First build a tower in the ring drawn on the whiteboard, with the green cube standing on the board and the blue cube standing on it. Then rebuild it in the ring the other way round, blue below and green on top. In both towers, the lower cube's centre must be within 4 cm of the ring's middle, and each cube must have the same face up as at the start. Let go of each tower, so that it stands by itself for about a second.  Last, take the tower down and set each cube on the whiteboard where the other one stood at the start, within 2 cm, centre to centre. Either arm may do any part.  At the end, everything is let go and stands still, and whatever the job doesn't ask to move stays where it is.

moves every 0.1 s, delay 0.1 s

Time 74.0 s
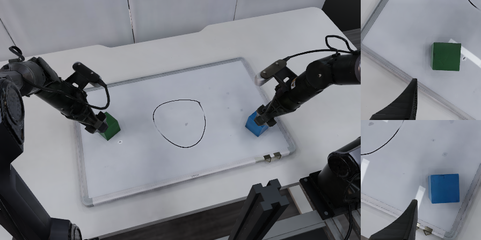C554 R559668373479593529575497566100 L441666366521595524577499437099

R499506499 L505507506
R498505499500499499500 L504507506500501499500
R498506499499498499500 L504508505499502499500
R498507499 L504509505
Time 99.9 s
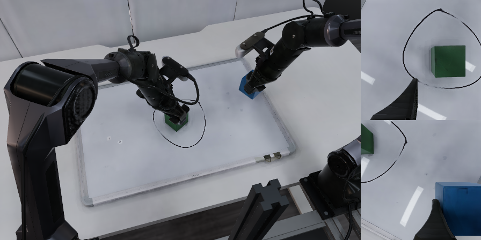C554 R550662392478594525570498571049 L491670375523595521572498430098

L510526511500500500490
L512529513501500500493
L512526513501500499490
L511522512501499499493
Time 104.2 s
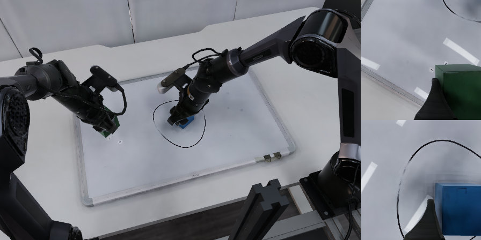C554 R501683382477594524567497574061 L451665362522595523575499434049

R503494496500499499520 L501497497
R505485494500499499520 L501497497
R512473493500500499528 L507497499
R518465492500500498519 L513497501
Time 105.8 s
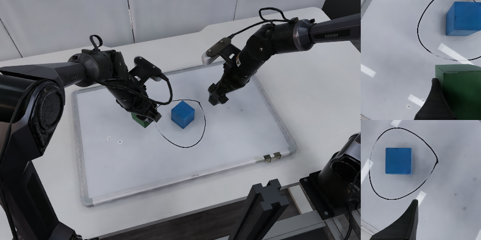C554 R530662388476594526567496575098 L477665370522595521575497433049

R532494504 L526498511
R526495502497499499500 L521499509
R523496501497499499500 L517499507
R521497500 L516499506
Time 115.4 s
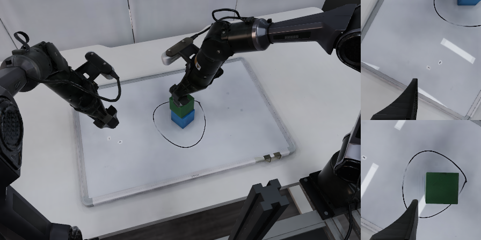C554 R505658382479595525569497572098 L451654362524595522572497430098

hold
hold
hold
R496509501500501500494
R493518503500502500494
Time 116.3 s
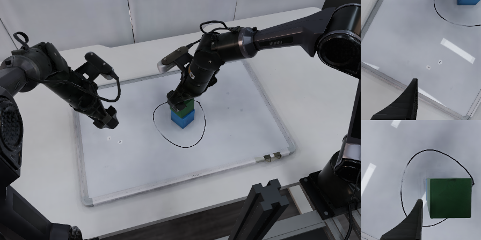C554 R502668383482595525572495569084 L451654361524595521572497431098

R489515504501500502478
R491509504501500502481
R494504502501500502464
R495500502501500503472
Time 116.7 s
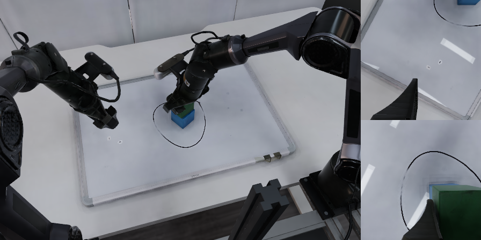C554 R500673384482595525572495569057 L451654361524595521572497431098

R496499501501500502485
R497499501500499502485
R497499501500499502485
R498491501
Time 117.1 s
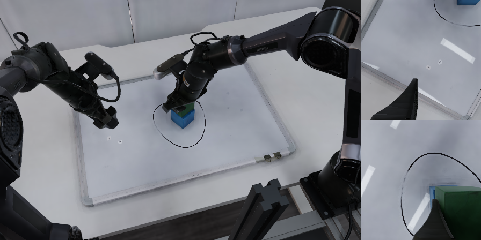C554 R500673384482595526572495569050 L451654361524595521572497431099

R498483501
R512477499500502502490 L507502503
R526473497500504502490 L513504506
R527478497500504501490 L513504506
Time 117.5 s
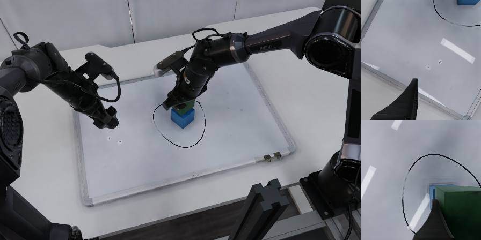C554 R501669384480595526572496569050 L451654361524595521572497430099

R535490496499506500490 L520507510
R540498494499507500490 L527509515
R544502494499508500490 L531510518
R543502495501508501490 L533511520
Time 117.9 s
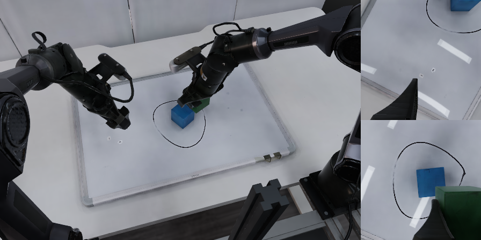C554 R514666381484595526577496564050 L460657363526595519571495430099

R542500496501508502490 L535512521502499502500
R541500497501507502490 L536512522502499502500
R541502497501507502490 L537511522
R542504496501507502490 L537511522
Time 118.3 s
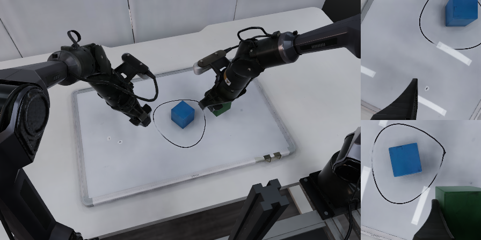C554 R528666379486595528582495557050 L472661368524595519572495431099

R541504495501507502490 L537511521
R541506495501507502490 L538512521
R537508496501507502490 L536511521
R533508496502506502490 L532510519
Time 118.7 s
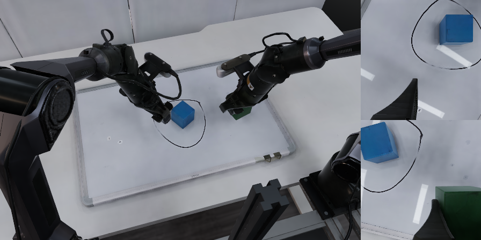C554 R542669377488595529586495551050 L484665373524595519572496431099

R522505498502504502490 L522506515
R517504498501503502490 L518505513
R515504499501503502490 L517504513
R515504498501503502490 L517504512
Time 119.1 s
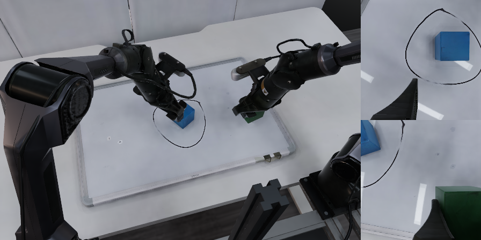C554 R549671377489595530589495546050 L491668376523595519572496431099

R514504498501502502490 L515503511
R511503498 L512503510
R508502499501501502490 L509502508
R507502499 L508501507
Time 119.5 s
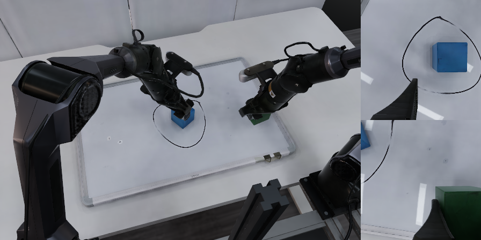C554 R553672376489595530590496544050 L494669378523595519573496431099

R507502499501501501490 L509501508
R508502498 L510502508
R508502498 L510502507
R505501499 L507501506
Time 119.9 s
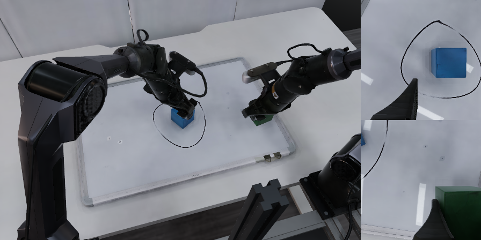C554 R555672376490595531590496543050 L496669379523595519573496431099

R503500499 L505500505
L503500505
L503500504
L503500504
L503500504
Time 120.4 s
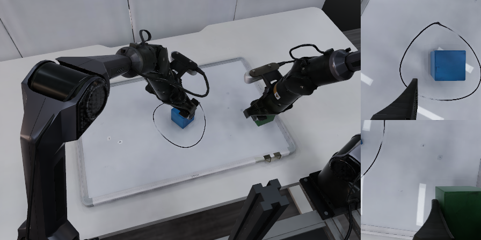C554 R555673376490595531591496542050 L497670379523595519573496431099

L503500504
L503500504
L502499504
L501499503
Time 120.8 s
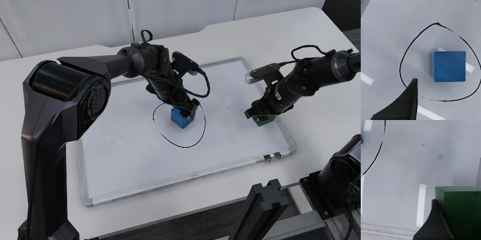C554 R556673375489594531590496543050 L497670379523595520572497431099

L501499503
L500499502
hold
R500509500 L503509504501500500494
R500518500 L506519506501501500494
R500527501 L508527508501501500490
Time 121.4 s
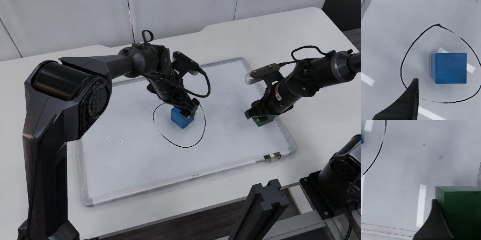C554 R556674375488594532590496543050 L498671380523595520572498431095

R500531501 L509531509501501500493
R499528500 L509527509501501499490
R499525499 L508522508501501499493
R500519499 L507515507501500499478
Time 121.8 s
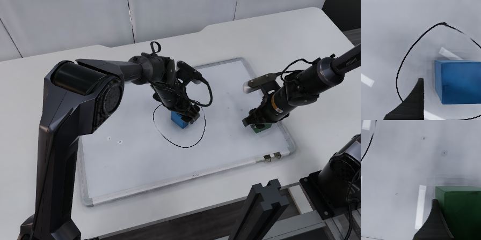C554 R555683376488594532590496543050 L500682382522596520572498430081

R500515500 L507510505501500499481
R501509500500501499514 L505504504501500499464
R502506500500501499512 L503501502501500499472
R503504500500501499508 L502499502501500499485
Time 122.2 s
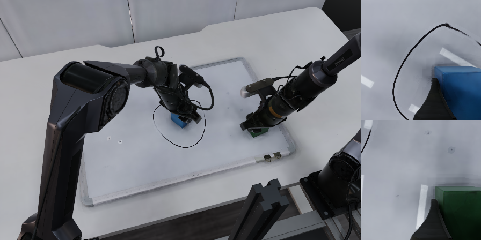C554 R554686376487594531590498543061 L501685383522596520571498430050

R504504500 L502499502501500499485
R503504500 L502499502501500499485
R503504499 L502499502
R504495497500500499519 L502488502
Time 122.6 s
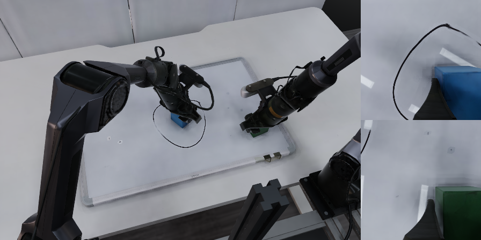C554 R554686376487594531590498543061 L501685383522596520571498430050

R506488495500501499519 L502477501
R505488495500500499510 L501479501
R507481494500501498520 L501468500
R508481492500501497519 L500474500
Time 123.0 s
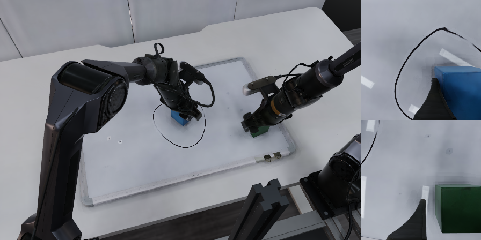C554 R554682375485594532590499543085 L501682384522595520571498430050

R511469486499500496509 L500466500
R510473486498500497500 L500474500
R508480488497499497500 L499481500
R504488493498500498500 L499489500
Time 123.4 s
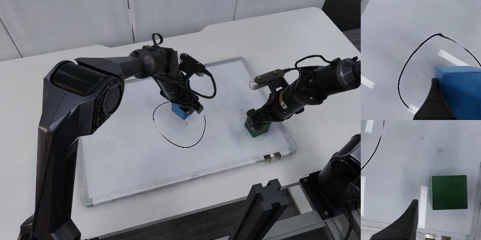C554 R558674372488594533591497542099 L502675384523595520572498430050

R501489496 L499492499
R501490497 L499492500
R501490497 L499492500
R502491497 L499492500
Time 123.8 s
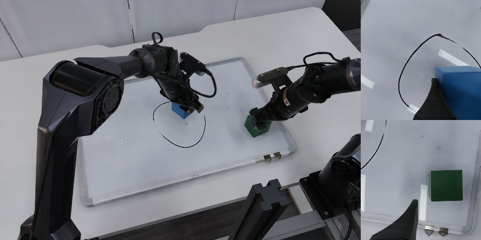C554 R558670370488594533591497542099 L502675384523595520572498430050

R501493498 L499492500
R501496499 L499492500
R500497500 L499493500
R500498500 L500495500
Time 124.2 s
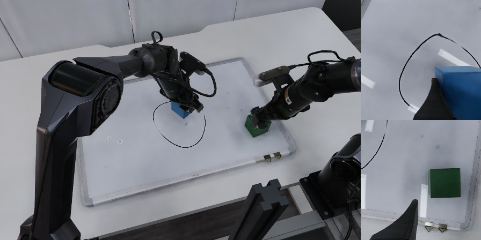C554 R559669370488594532591497542099 L502673384523595520571498430050

R500498500 L500498500
R499498500
hold
R500498501
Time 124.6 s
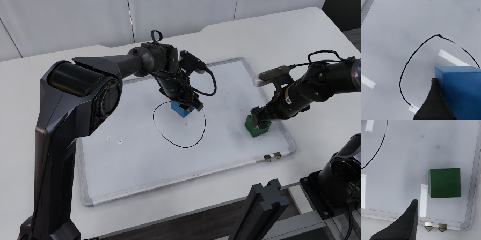C554 R559669369488594532591497542099 L502673384523595520571498430050

R500498501
hold
hold
hold
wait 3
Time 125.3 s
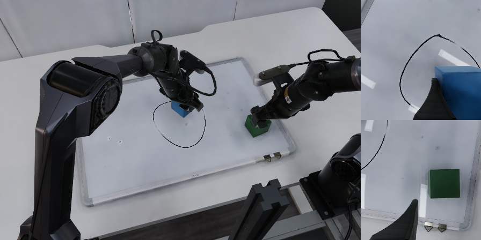C554 R559668370489594532591497542099 L502673384523595521571498430050

hold
hold
hold
L491500498500497500490
L482501496500495500490
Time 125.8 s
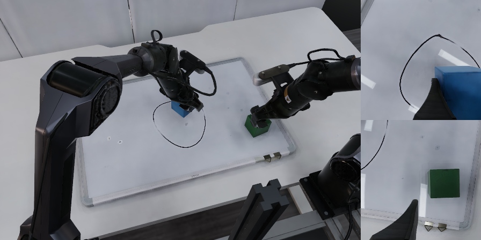C554 R558668370489594532591497542099 L502673384523595521572498430050

L468502494500492500490
L459504495500490500490
L456503496501489499490
L456503495501489499490
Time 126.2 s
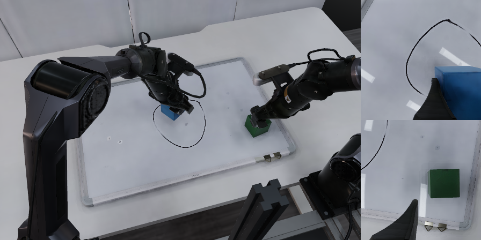C554 R558668370489594532591497542099 L493672381520596521576498435050

L456503495501488499490
L456503494501488499490
L469503496501491499490
L469502496501491499490
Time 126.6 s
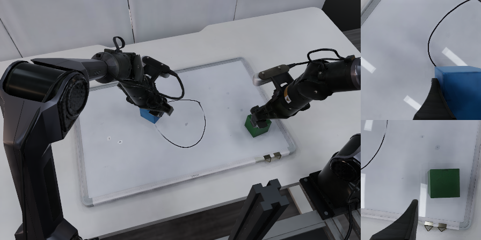C554 R559668370489594532591497542099 L477673378517596524585499447050

L465502495501491499490
L459503493501489499490
L468503495501492499490
L469504495501492499490
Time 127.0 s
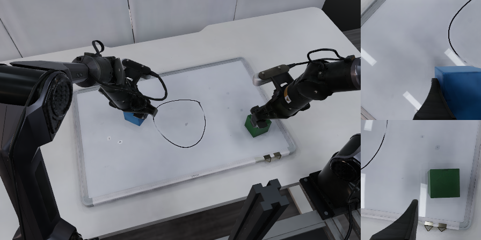C554 R559668370489594532591497542099 L466673376515595526589499455050

L465504494501491499490
L465504494501490499490
L462509493500489499490
L462515493501489500490
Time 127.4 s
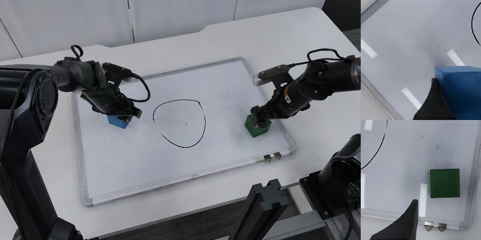C554 R559668370489594532591497542099 L455674374512595528593498464050

L473513495501492500490
L481518497501493500490
L486524498500493499490
L490529498500495499490
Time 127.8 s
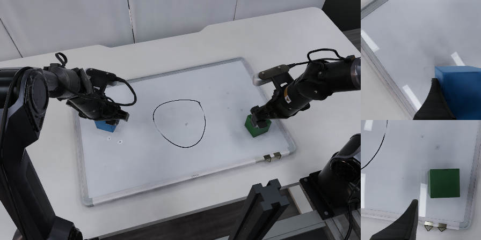C554 R559668370489594532591497542099 L449677373510595530596499471050

L493531497499496499490
L495525497
L496519497
L496513497499499500514
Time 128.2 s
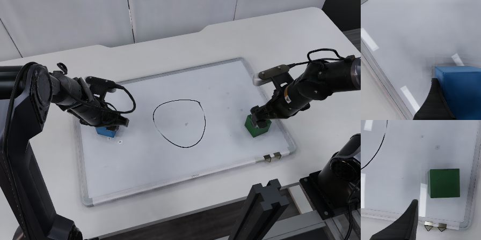C554 R559668370489594532591497542099 L448683373510595531596498473050

L497510497499499500512
L497509496498498500508
L497509496
L497509496
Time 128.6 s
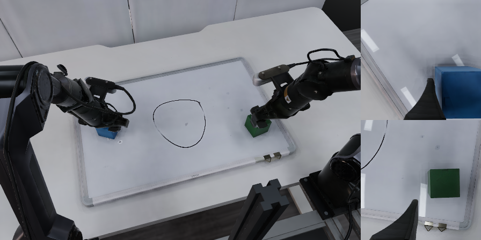C554 R559668370489594532591497542099 L448684374511594531596498473061

L496509496
L496501493498499501519
L495493490498500501519
L494476484498500500529
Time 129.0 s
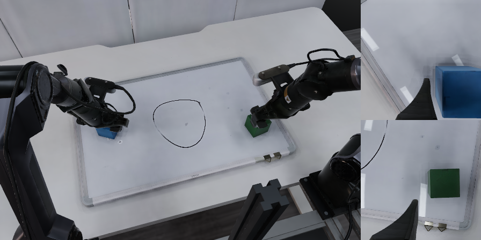C554 R559668370489594532591497542099 L447683373510594531597499474079

L494463478498500500520
L493462477497499500510
L494467479497499500500
L495484484497499500500
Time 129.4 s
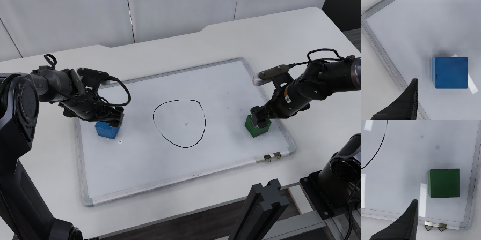C554 R559668370489594532591497542099 L446669369510594532596499473098

L496496489497499500500
L497503493497499500500
L497505494497499500500
L497505495
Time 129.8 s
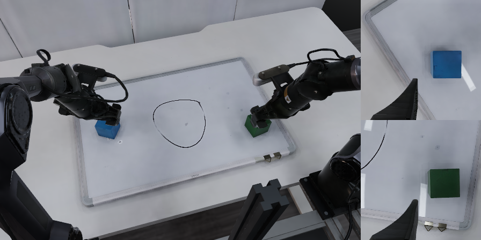C554 R559668370489594532591497542099 L446666367510594531596499473098

L498505496
L498505496
L498505496
L498505496
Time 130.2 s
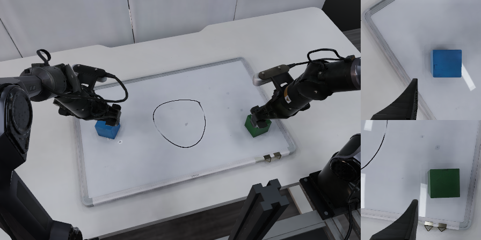C554 R559668370489594532591497542099 L446666367510595531597499474098

L497505496
L498505496
L498504496
L498504496
L498504496
L498504496
L498504496
L499504496
L499504497
L500503498
L500503498
L500503499
